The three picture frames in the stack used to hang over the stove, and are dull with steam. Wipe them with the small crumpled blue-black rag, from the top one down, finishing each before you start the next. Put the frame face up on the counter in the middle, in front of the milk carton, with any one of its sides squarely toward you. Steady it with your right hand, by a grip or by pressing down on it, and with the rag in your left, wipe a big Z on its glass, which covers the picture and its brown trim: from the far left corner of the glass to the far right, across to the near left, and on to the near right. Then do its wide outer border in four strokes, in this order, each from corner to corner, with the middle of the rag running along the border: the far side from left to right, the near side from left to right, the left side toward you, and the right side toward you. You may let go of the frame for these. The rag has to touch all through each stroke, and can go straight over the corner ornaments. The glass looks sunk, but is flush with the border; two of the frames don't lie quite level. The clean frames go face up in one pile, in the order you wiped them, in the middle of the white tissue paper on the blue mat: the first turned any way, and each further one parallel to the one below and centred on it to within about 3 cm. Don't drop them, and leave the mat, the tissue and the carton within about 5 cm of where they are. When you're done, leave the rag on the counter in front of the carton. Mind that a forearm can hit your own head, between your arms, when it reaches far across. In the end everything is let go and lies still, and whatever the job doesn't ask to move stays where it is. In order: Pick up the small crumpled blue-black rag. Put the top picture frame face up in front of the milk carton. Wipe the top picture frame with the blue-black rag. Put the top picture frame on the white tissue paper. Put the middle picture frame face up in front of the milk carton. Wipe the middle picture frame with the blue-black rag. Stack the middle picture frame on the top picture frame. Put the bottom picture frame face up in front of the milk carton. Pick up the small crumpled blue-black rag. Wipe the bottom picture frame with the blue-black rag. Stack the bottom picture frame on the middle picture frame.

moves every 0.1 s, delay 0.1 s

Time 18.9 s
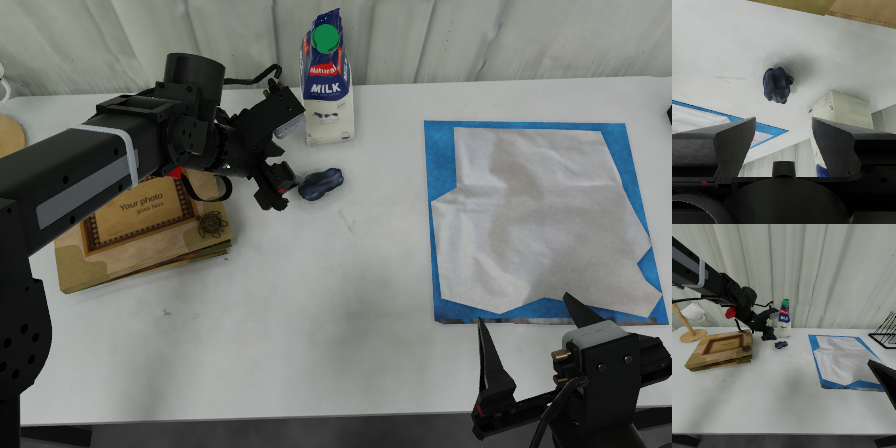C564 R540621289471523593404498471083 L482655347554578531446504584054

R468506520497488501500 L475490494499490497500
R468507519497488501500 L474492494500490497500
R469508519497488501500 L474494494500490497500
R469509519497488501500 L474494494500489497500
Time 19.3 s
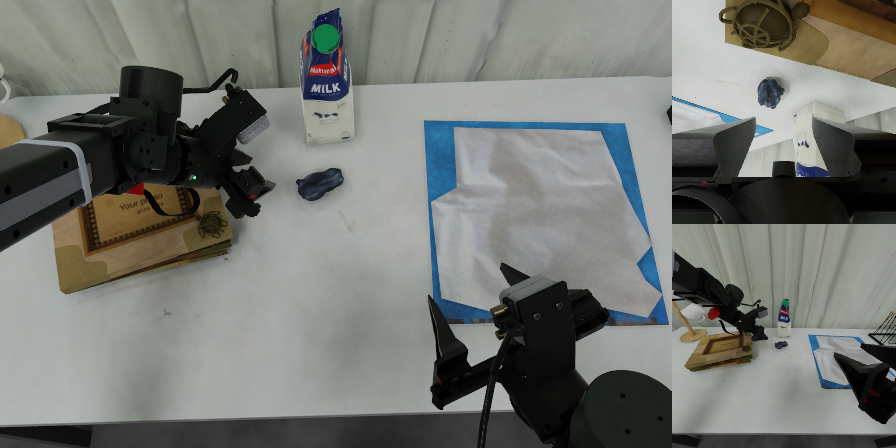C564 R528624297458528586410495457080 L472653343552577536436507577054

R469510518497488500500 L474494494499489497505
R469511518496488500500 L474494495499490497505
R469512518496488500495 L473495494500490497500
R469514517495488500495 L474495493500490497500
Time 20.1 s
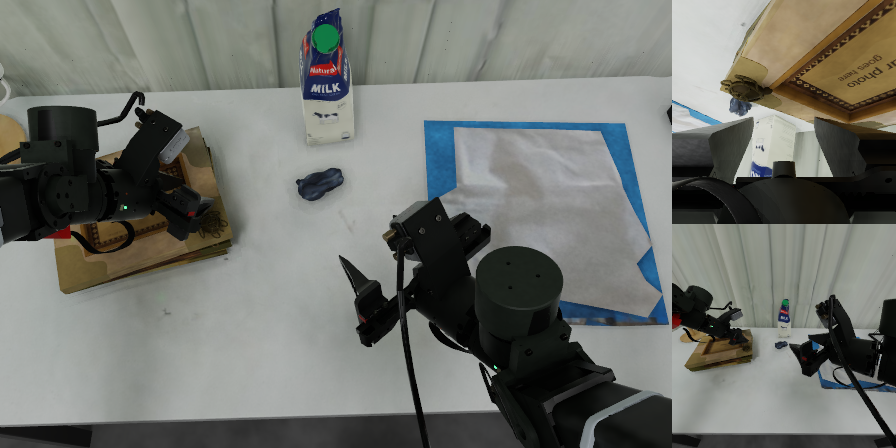C564 R505631312435535568425490434076 L451653336545576546419513557058

R470517515494487499500 L474495493500490497500
R470517515494487500500 L474494493500490497500
R469517515494487500495 L475494494500490497500
R469518514494488499495 L475494493500490497500
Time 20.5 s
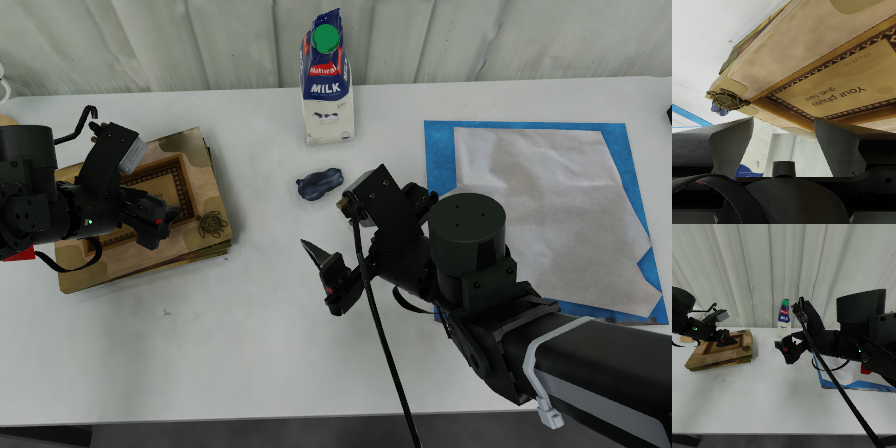C564 R494636319426539555436485425075 L441653332541576550413517546058

R470518514494488499500 L474495493499490497500
R470518514493488499500 L474495493499490497500
R471519514493487499500 L474495493500490496505
R470519513493487499500 L474496492500490496505
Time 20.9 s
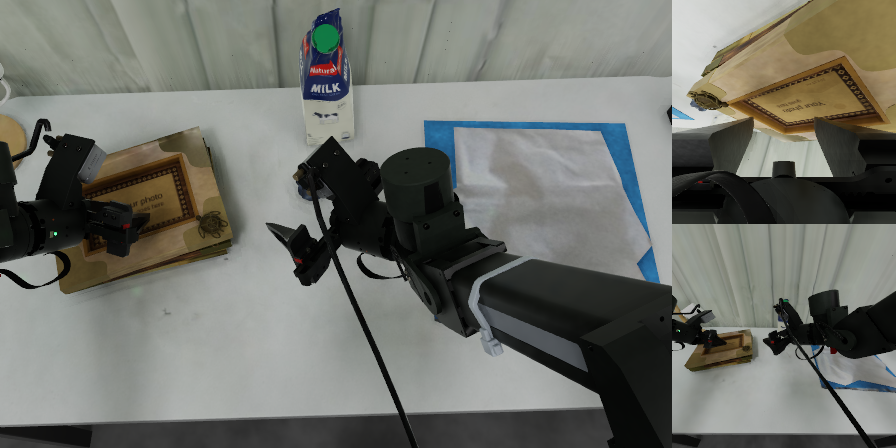C564 R482640326419542542447481417071 L431652329536577553408520533059

R471520512493487499500 L475495493500490497500
R471520512493487499500 L475494493500491497500
R482516505495492499500 L485495497500494498500
R484516503495493499495 L487495497500495498500
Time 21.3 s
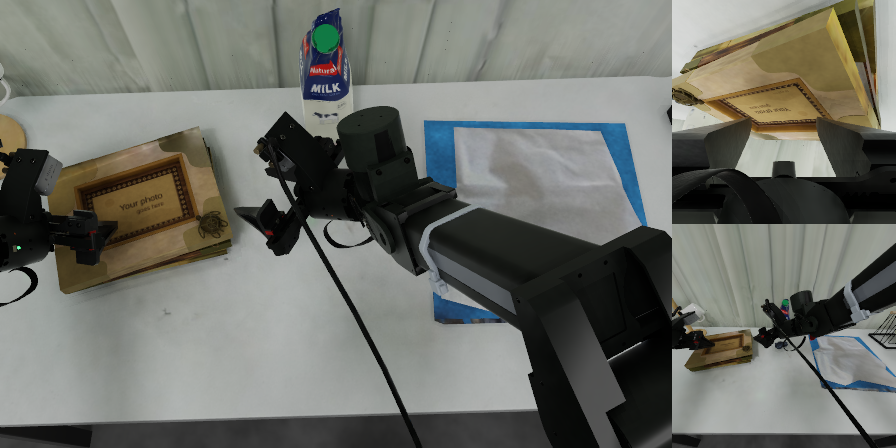C564 R471644333415544527460476412071 L420652325531576557405523520063

R482515506495492499495 L487495496500495498500
R482516507495491499500 L484496494500494498500
R489515500496494499500 L491497496500496498500
R492514499496495500500 L494496498500497498500
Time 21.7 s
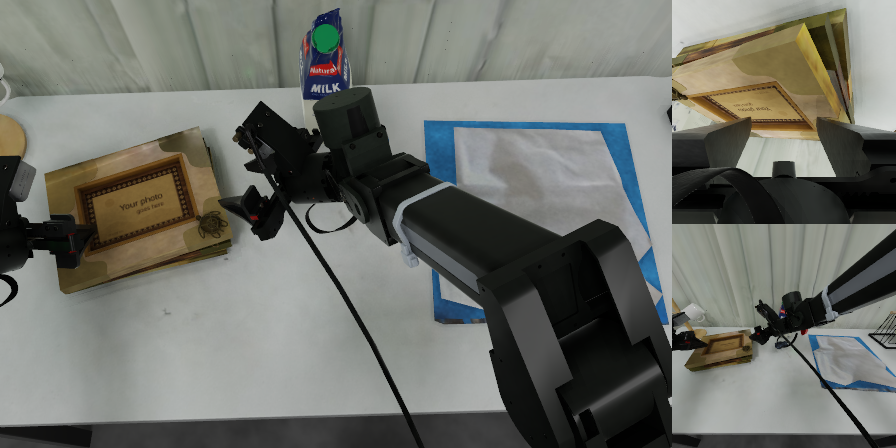C564 R466646336413545520466474410067 L415652324528577558404525514063

R490511501497495500500 L494495499501497498500
R490512501497495500500 L493495498501497499500
R492512499496496499500 L494496498
R493512499496496499500 L495495499501498499500
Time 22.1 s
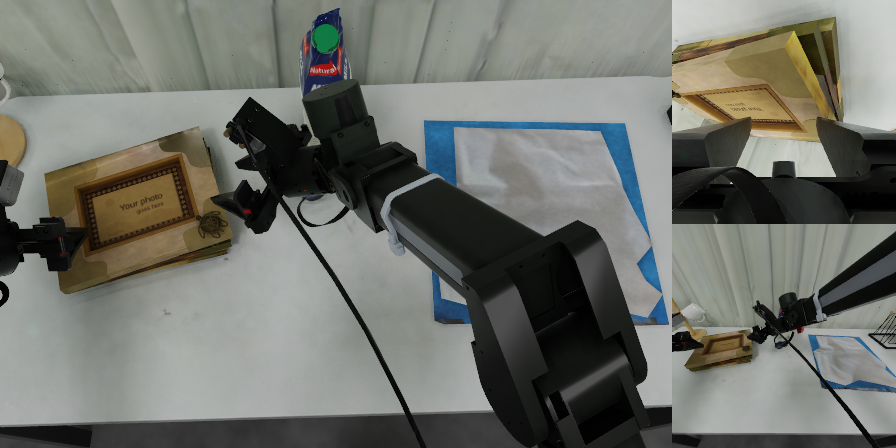C564 R462648338412546515470472409067 L412652322526577558404526510063

R493511499497496499500 L495495500
R493512499497496500500 L495495500501498499500
R493512498497496500500 L496496499
R496511497497497500500 L498496500
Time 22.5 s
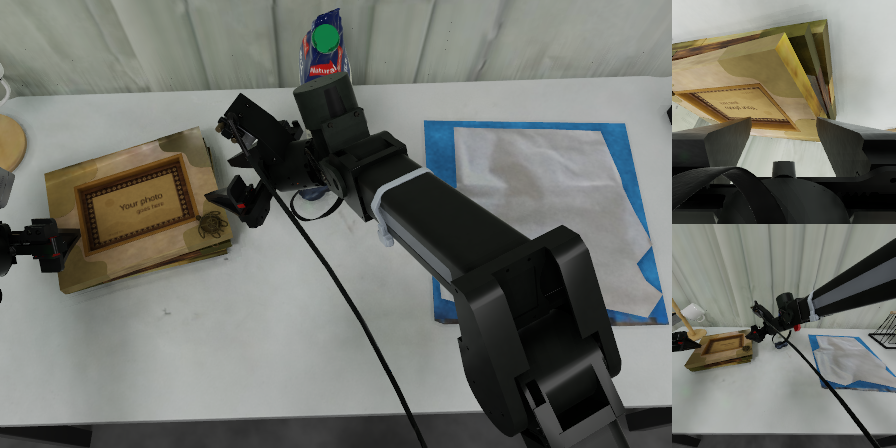C564 R460648339412546512472471408067 L411652322526577559404526508063

R498510496498498500500 L500496500
R499509496 L501495501
R499508496 L502496501
R499509496 L501495501
R499508496 L501495501
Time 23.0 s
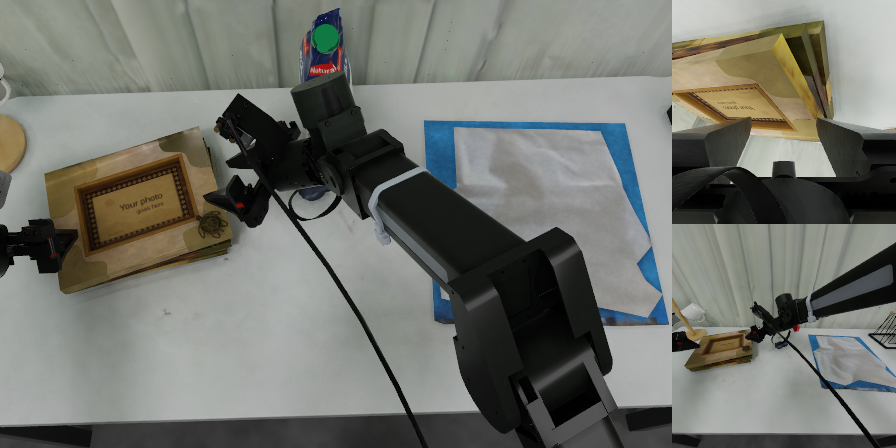C564 R460649339412546511473470408067 L410652322525577559404526508063

R499507497 L501497500
R499504498
R499502499
hold
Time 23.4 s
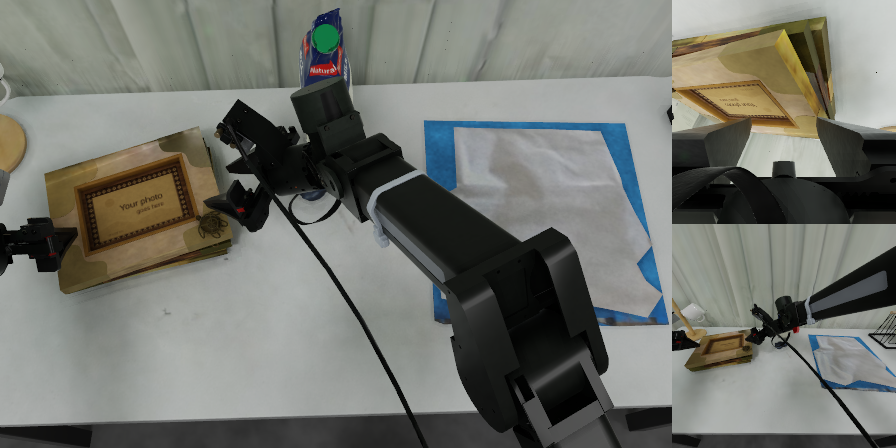C564 R459651338412546509474469408067 L410651322526576559404526508063

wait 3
R501510499499499499500 L500509499499499499500
R501519498 L500518498
R501523498 L500522498
R500519499 L501519500
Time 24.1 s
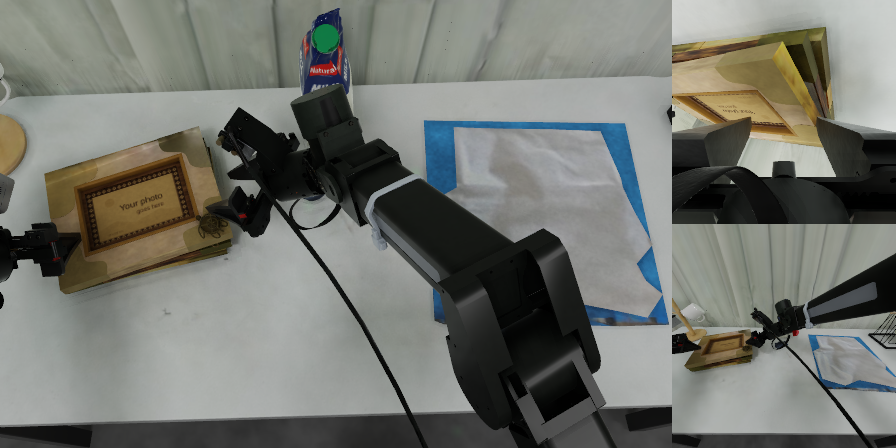C564 R460657338412547508475468409067 L410656321526577558404528507063

R497510499 L503511503
R494504499 L505507504
R493504498 L507505503500499501500
R494506498499501499500 L507507501
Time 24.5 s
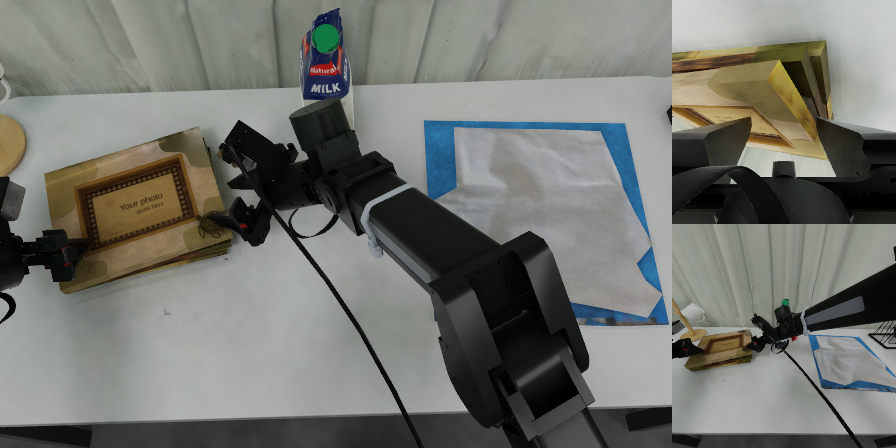C564 R458660337412546507476469408067 L412659322527576559404528507063

R497508500499502497500 L504508499498498502500
R499512499498503496500 L501508498497498502500
R496510495497502497500 L506506498498500501500
R493508491497500498500 L511505499498502499500
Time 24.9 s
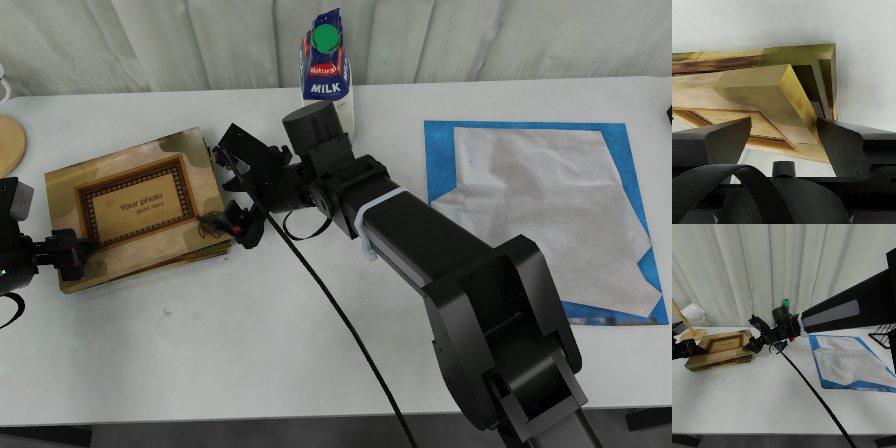C564 R457660336412546507476469408067 L413659322525576559404528505063

R488504486497496500500 L518502500500505496500
R486500482497494502500 L525498500501508493500
R482494477497491505500 L532494501503511490500
R477489471497488507500 L540490502505514487500
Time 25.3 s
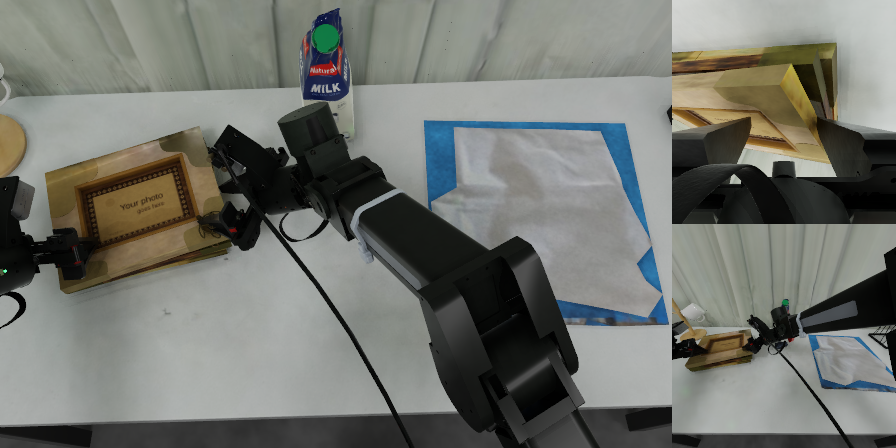C564 R456660336412546507476468408067 L413659322525576559404528505063

R476476472498487508500 L540480504506514487500
R476464473500486509500 L539469506507514487500
R476459472499486509500 L539464506507514487500
R475454473501487510500 L539463506508514487500
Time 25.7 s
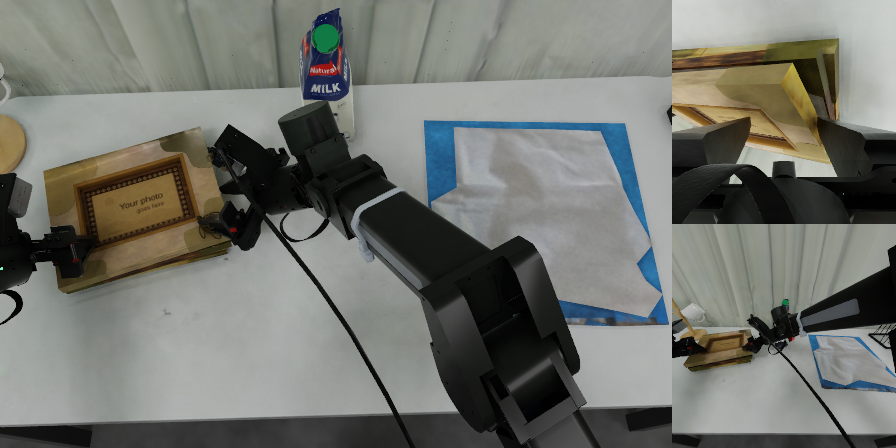C564 R456658336412547506476467409067 L413656322526576559404528505064

R475462473500487510500 L539474503506514487500
R475472472500486509500 L539483502505514487500
R475477472499486509500 L539487502505514487500
R475477472500486509500 L539487502505514487500
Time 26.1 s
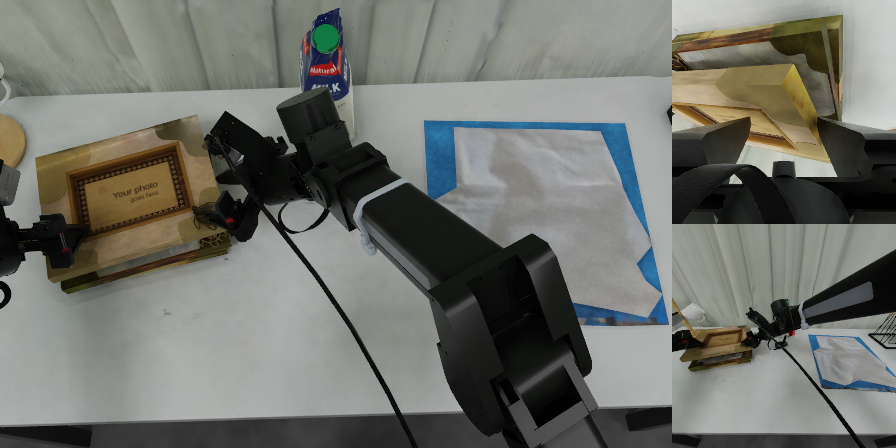C564 R456653336412546507476468408067 L413652323526575560404528506064

R475478472500486510500 L539487503506514487500
R475479472500486509500 L539487503506514487500
R475478472500486509500 L539487503506514487500
R475478472500486509500 L539487503506514487500
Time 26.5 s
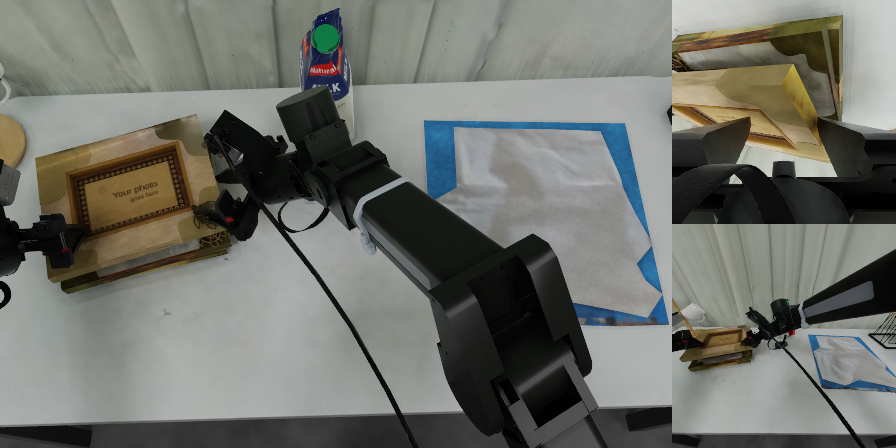C564 R456653336412547507476468408067 L413652323526575560404528506064

R475479472500486510500 L539487503506514487500
R475479472500487510500 L539487503506514487500
R487479467499490509500 L551487498505516487500
R499479461499493507500 L563487494505518487500
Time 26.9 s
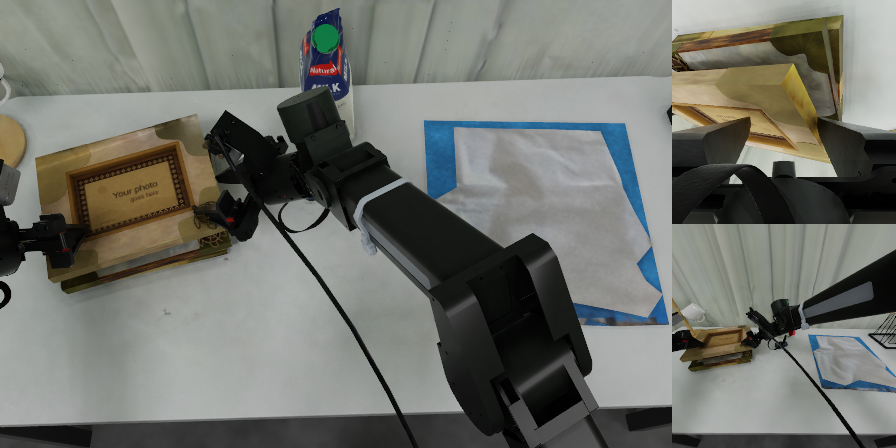C564 R457654334412547507476467409067 L414652322527576560404528506064

R505474463500496505500 L571486493505519488500
R503472467501499504500 L570484494505518488500
R502474467501500504500 L569486492504518488500
R501475467500499505500 L568487490504518488500
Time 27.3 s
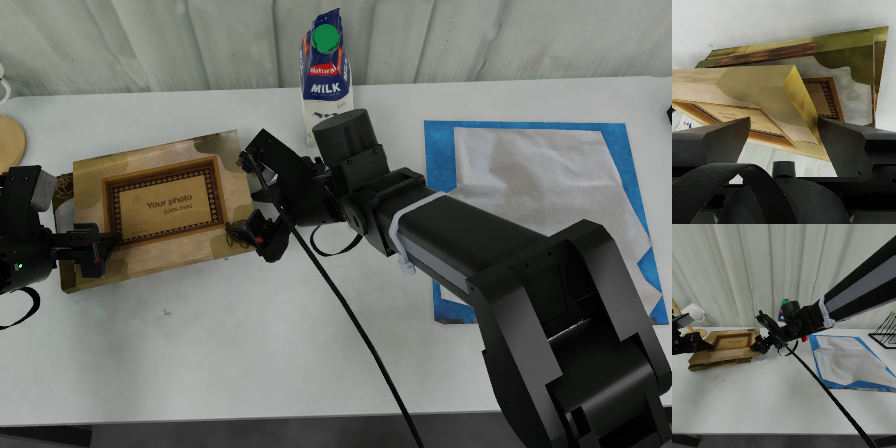C564 R470654328416552516462466414067 L427651320531576557405529514065

R501475468500499505500 L569487489504518488500
R500475469500499505500 L569486488503518488500
R500475471500500505500 L568486488503518488500
R500475472499499505500 L568487487503518488500
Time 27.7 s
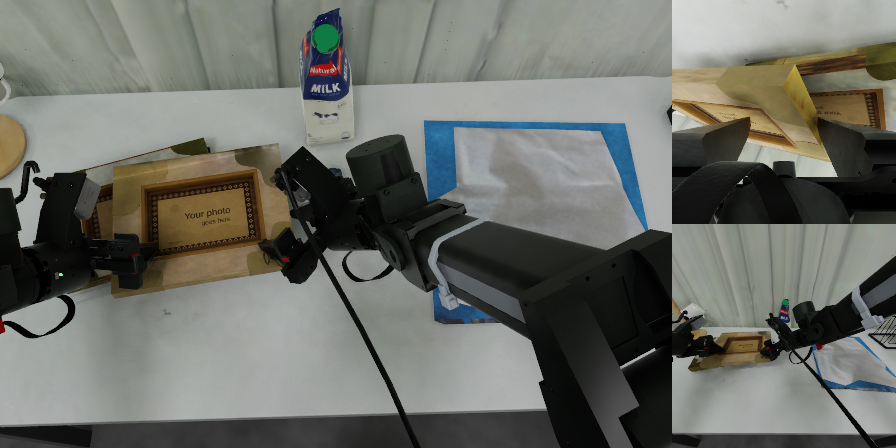C564 R482654323424559526447466422067 L439651317535576555406529520065

R500474473499500505500 L569487486503519487500
R500474474499500506500 L569486486502519487500
R499475475499500506500 L568485486502519487500
R498476476499499507500 L568485485502518488500
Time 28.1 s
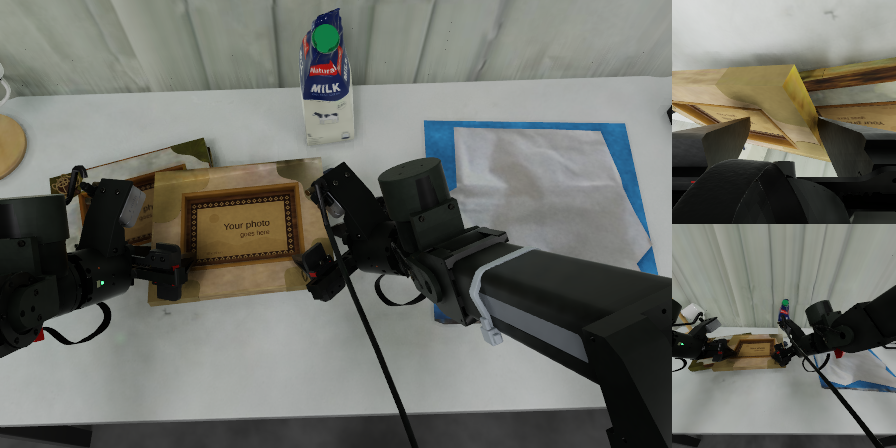C564 R494654317433566534433467433067 L451652314539577551408529527065

R498476477499500507500 L569485483502518488500
R499476478498500507500 L569485483502519487500
R499476480498500508500 L568484483502519487500
R499477481498500508500 L569484482501519487500
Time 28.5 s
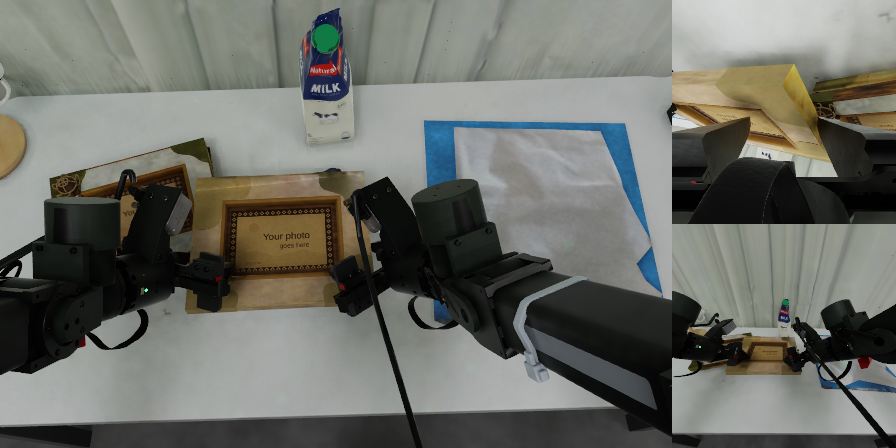C564 R504653313442571540423469444068 L462651311542577548410529532065

R497482481497499508500 L567488482501518487500
R495485483498499509500 L565491482501518487500
R490492485499496510500 L559497484501517487500
R486497488501494511500 L554501486502516487500
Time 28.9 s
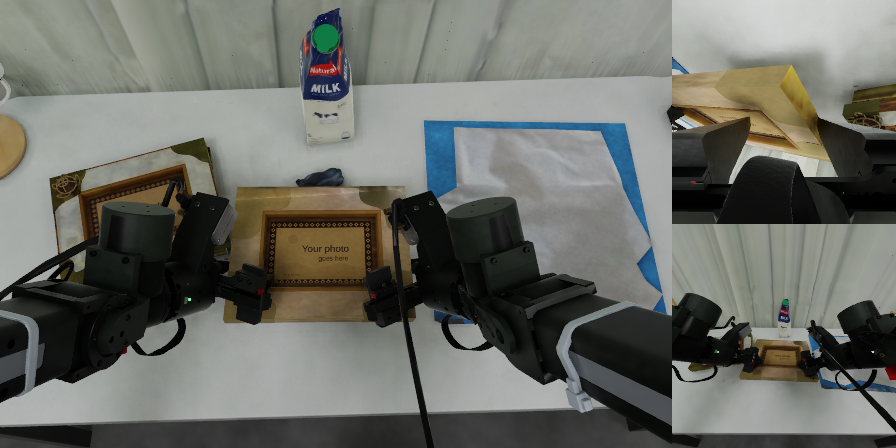C564 R515655309451576542415469457068 L473653308545578544412529537065

R478500492504491512500 L547505489502514487500
R474502495504490513500 L542506490502513487500
R471503496504489513500 L539506491503513487500
R471503497505488513500 L539506491503513487500
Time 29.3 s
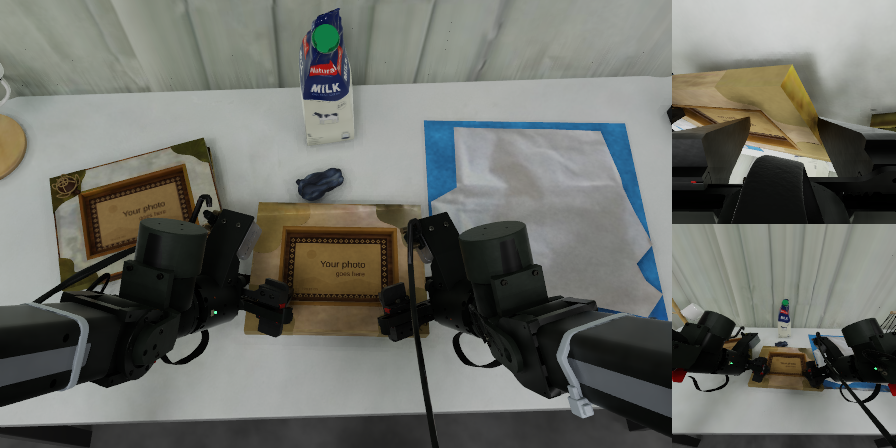C564 R519663307454577543413470461068 L477662307545578543413530539065

R470496497505488513500 L538500492503513487500
R468489497504488513500 L536493492503513487500
R467485496504488513500 L535489492503513487500
R467486495503488513500 L534490491502513488500
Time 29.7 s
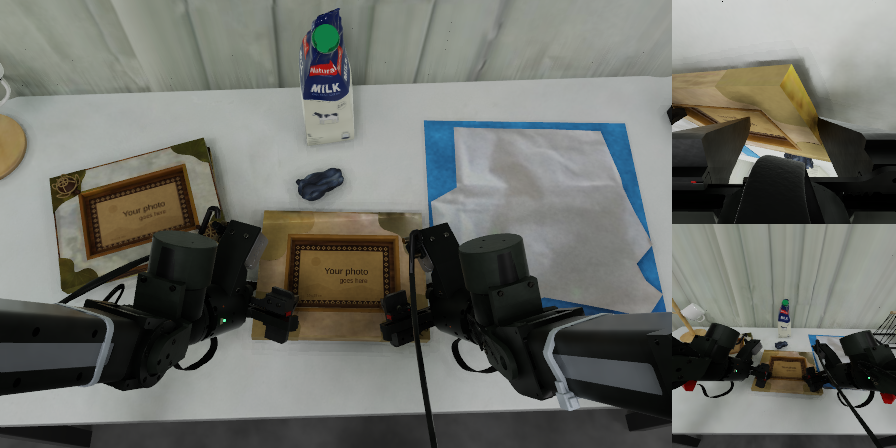C564 R520669307454577544413470462068 L478667307546578543413530539065

R468487494502488512500 L533492489501513488500
R469488492501488512500 L533493488500513488500
R469490491501488512500 L532493486499512489500
R470493489500489511500 L531494485498512489500
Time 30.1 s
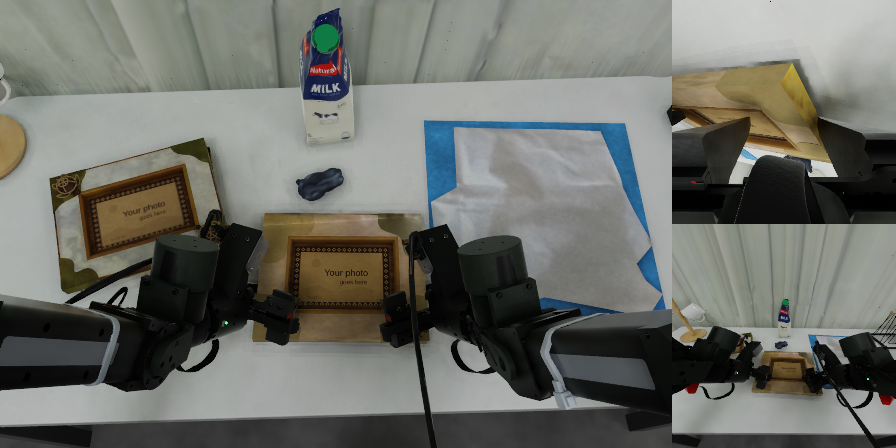C564 R520670307454577544413470461068 L478669307546578543413530539065

R478493493500492508500 L524495490499509492500
R486494497501495504500 L516496494500506495500
R497497499501498501500 L505499497501502499500
R509499501501501497500 L494502500501499502500
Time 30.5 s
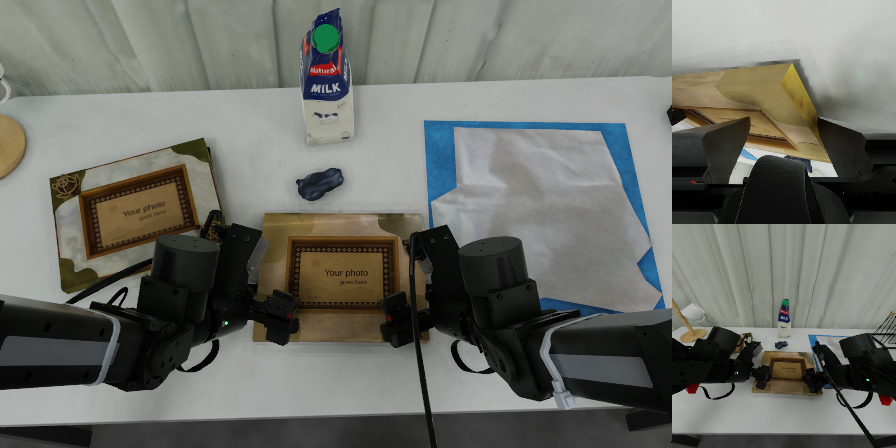C564 R520670307454577544413470461068 L478669307546578543413529539065

R513497501501501497500 L490499500
R516495500 L487496501
R513487498502501498488 L491487507502503502500
R507480497503500499488 L497480511502507503500
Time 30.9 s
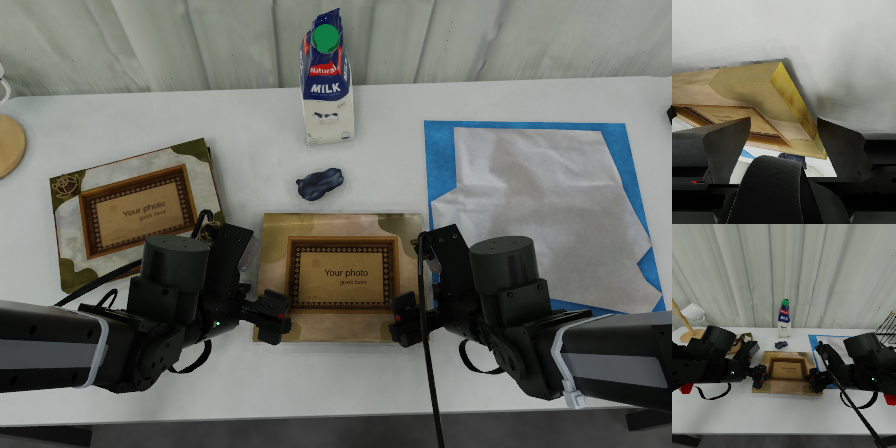C564 R523669307455577545412471461065 L475668307545578544412529538064

R503483495508498499483 L505483521504512503500
R502489492511497499489 L509492526505516504500
R501493490513497499487 L511500527505518505500
R499490494515497499492 L511502527505519506500
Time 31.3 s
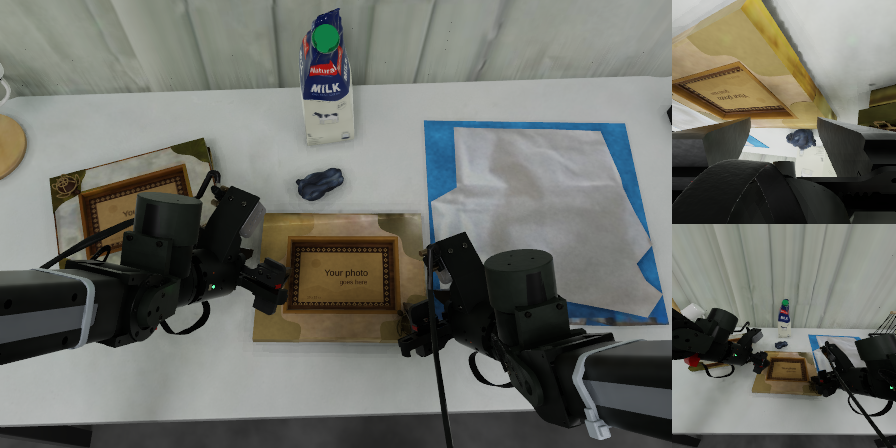C564 R524666303453573551414476455043 L478662318549577541419523555064

R499491495515497499488 L511501528506519505500
R499491496515497498492 L511501528505519505500
R500493495515497498485 L511502528505519505500
R500494494515497499489 L511502527505519505500
